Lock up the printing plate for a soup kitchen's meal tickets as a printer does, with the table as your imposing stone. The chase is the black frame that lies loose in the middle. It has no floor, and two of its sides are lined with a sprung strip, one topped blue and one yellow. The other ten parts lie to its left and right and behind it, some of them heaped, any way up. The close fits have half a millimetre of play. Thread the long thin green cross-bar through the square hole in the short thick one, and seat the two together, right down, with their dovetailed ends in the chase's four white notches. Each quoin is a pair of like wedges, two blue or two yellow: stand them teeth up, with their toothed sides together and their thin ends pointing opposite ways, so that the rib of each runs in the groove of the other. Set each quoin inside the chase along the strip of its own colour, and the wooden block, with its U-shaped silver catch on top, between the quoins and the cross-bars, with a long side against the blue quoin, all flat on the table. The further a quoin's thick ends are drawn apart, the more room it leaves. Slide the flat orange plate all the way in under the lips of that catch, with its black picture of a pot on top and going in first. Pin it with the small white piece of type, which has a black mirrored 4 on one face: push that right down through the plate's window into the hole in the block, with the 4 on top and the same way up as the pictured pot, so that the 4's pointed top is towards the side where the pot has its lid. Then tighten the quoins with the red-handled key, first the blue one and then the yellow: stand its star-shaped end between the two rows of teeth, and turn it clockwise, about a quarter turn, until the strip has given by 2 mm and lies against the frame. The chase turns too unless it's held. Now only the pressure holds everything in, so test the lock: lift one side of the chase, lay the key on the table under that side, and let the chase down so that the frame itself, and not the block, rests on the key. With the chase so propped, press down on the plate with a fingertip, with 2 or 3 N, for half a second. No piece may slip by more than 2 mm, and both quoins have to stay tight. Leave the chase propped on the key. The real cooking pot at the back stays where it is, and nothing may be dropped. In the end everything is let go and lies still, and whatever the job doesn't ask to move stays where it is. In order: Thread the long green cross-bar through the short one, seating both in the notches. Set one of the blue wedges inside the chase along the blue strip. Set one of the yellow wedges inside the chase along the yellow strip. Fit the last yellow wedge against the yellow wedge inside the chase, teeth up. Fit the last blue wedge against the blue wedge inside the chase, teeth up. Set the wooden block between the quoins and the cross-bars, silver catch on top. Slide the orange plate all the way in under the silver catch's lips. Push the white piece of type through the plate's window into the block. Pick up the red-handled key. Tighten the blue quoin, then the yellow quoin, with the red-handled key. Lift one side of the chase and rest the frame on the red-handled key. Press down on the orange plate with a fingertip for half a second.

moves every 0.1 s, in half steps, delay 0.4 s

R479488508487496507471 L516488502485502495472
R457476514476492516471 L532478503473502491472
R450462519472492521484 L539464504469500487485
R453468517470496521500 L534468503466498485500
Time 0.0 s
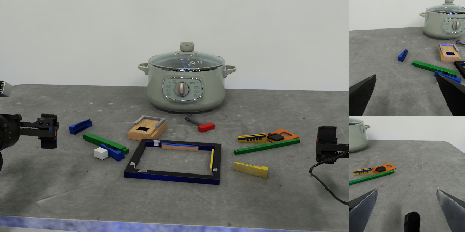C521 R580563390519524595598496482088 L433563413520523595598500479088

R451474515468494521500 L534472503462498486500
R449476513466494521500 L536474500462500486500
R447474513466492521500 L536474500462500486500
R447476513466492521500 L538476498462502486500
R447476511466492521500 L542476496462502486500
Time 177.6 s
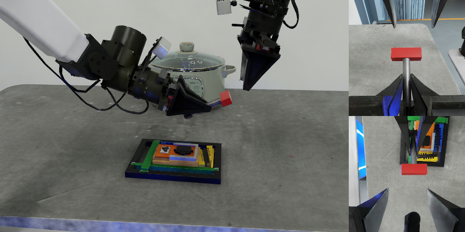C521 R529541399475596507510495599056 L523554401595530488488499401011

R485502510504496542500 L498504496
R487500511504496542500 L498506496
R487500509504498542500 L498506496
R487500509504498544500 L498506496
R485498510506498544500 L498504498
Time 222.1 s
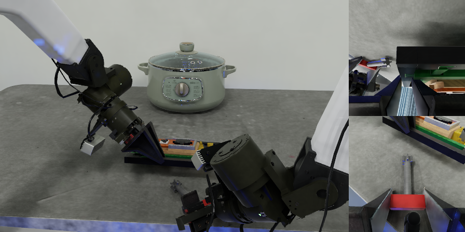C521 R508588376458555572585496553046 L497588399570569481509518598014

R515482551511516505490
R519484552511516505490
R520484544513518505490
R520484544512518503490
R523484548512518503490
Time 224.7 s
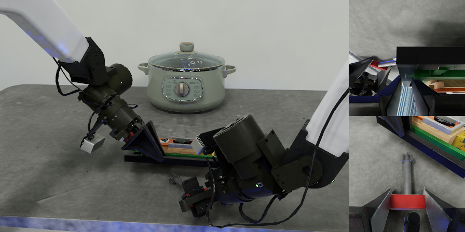C521 R508588383454559567582499557046 L497587399570568480509520598014

R505498506
R505498506
R505498506
R504486504
R504474504
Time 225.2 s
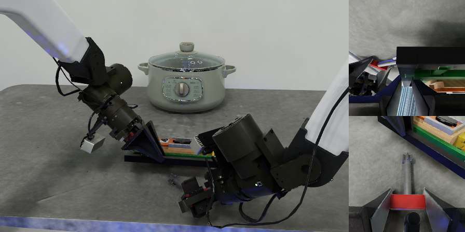C521 R508588383455560566582498558046 L497587399570568480509520598014

R507476509504508504490
R508476523511512505490
R507476533513514507490
R508476537513516507490
R508476541513516507490
R509476545513514507490
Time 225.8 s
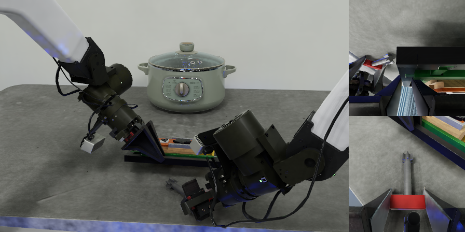C521 R507588379452564560579500562046 L497587399570568480509520598014

R511476549515516505490
R515478551517518504490
R517478553517520504490
R519478554517520504490
R521478552516522502490
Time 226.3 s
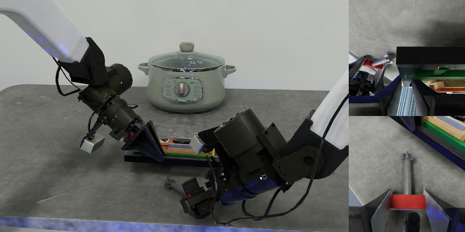C521 R507588380451564559577501564046 L497587399570568480509520598014

R521478548516522500490
R521478546516522500490
R521480546516522502490
R521478546518522502490
R521478546518524502490
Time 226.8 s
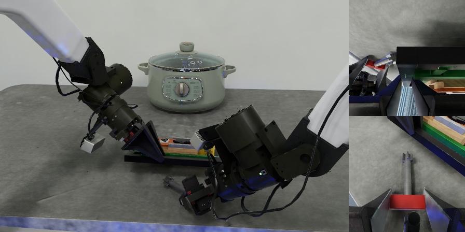C521 R506587382449564557576503565046 L497587399570568480509520598014

R522478544518524500490
R522478544516524500490
R522480544516524500490
R520480542516522500490
R516482537514518501490
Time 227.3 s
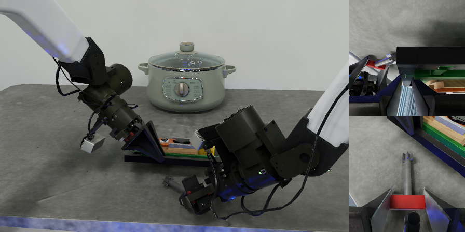C521 R506587382448564557576503565046 L497587399570568480509520598014

R515482533514516501490
R511482527512514501490
R504484520510508503490
R497484514508504503490
R491484509507502505490
R491484507505500506490
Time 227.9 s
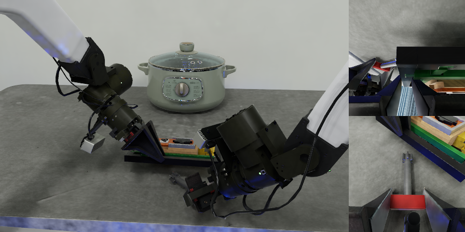C521 R509588385454563562580500560046 L497587399570568480509520598014

R492486505
R492490503
R494496501
hold
hold
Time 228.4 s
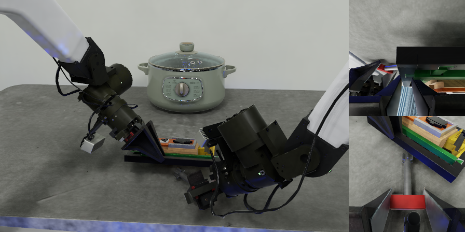C521 R510587387456561566582498557046 L497587399570568480509520598014

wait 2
R500506500
R500512502
R500512502
R502510500
R502504500
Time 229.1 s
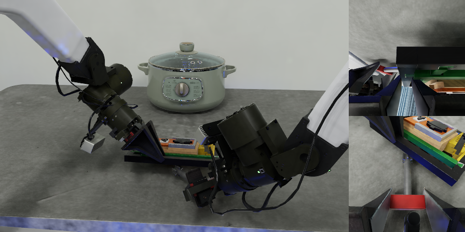C521 R509586387455560566582499557046 L497587399570568480509520598014

hold
R502502498500500498514
R502502498500500498512
R504504500500500498508
R504504500
